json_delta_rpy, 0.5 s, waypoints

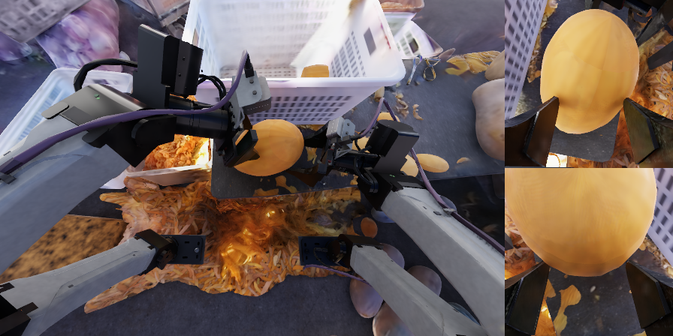R 252 -113 150, 31 94 -16, 95 -32 -2, 86. L 256 2 229, 17 -83 -53, -98 -21 2, 75. Camera 74 1 564, 32 0 -95, 1 -100 0

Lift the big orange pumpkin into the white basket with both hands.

{"right": {"position": {"x": -1.2, "y": -14.6, "z": -4.3}, "rotation": {"roll": 1.2, "pitch": -1.8, "yaw": -1.5}}, "left": {"position": {"x": 8.2, "y": -2.0, "z": -0.1}, "rotation": {"roll": 0.4, "pitch": -0.8, "yaw": 2.1}, "grip": 0.86}}
